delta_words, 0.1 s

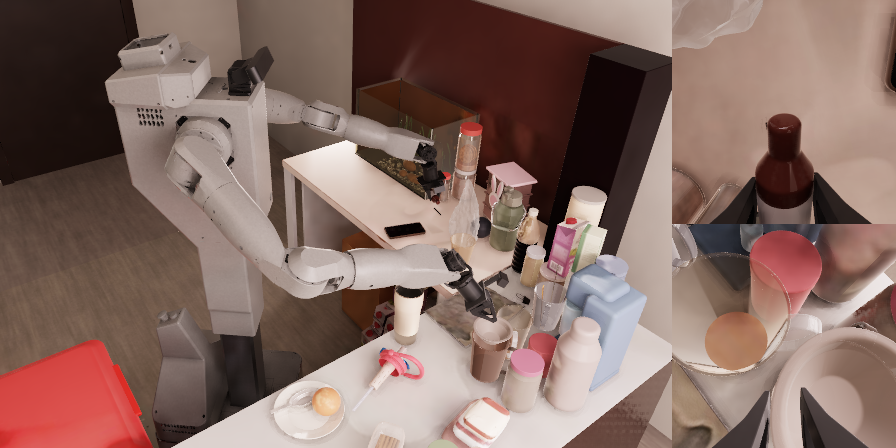R 445 1169 1240, 63 75 -20, -12 -16 -98, 19. L 392 1244 2013, 22 98 2, -95 22 -20, 33. Camera 1341, 0 56 83, 100 0 0

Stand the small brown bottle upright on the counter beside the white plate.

R left 1 down 17 away 1 tipaway 0 close 4 L left 29 up 11 near 14 tipnear 3 cw 1 close 6
